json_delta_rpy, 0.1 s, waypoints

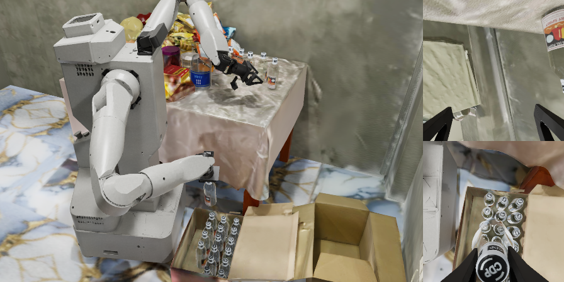R 369 -152 560, 2 53 -85, 100 -1 2, 29. L 565 267 877, 82 33 -46, -28 94 18, 80. Camera 525 -1473 1678, -9 82 -56, 99 11 0

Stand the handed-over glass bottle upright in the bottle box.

{"right": {"position": {"x": -12.1, "y": 5.0, "z": -26.7}, "rotation": {"roll": 0.7, "pitch": -0.2, "yaw": 0.3}, "grip": 0.00}, "left": {"position": {"x": -1.1, "y": 22.8, "z": -11.7}, "rotation": {"roll": -1.9, "pitch": 1.3, "yaw": 4.8}, "grip": 0.90}}
